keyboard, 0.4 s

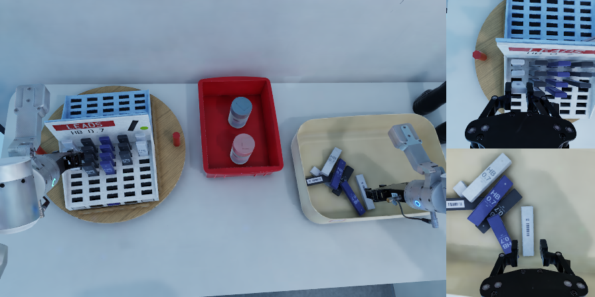R 434 800 217, -6 95 30, 97 -1 23, 30. L -237 692 239, -7 86 51, 99 0 15, 19. Camera 868, 9 93 36, 100 -10 0

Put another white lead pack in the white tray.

R> d1 f10 w2 k1 j1 x1 L> a2 f5 w3 x12
